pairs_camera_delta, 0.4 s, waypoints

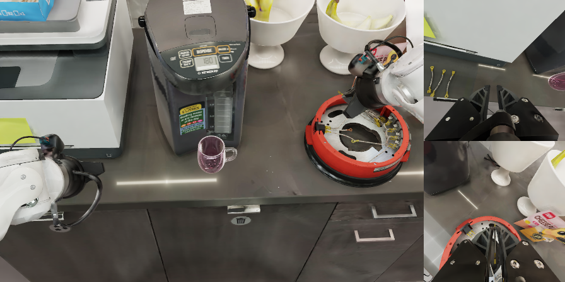R 302 -102 958, -21 1 98, 69 -70 15, 0. L -264 71 898, 12 0 99, 96 -25 -11, 13. Camera 869, 0 -57 -82

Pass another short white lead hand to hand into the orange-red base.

R: position x=+49 y=+2 z=+41 rotation rx=+6.5 ry=+4.5 rz=-11.0 | L: position x=-86 y=+26 z=+26 rotation rx=-1.8 ry=-7.7 rz=+5.3 grip=+1
